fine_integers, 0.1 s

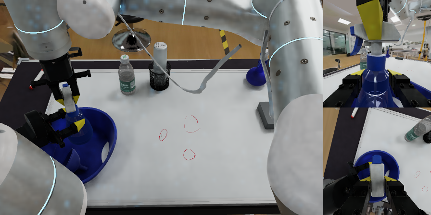R 590 283 227, 2 2 -100, 29 -96 -2, 26. L 593 279 152, 64 -76 -13, -76 -65 -1, 53. Camera 69 33 813, 64 -2 -76, -2 -100 2
59000,28262,22714,-30884,-4644,-301,2641,59321,27913,15226,18354,-8559,16064,5327

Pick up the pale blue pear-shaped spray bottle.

58909,28169,22604,-31145,-2655,-313,0,59088,27723,15147,18581,-8288,16311,1179
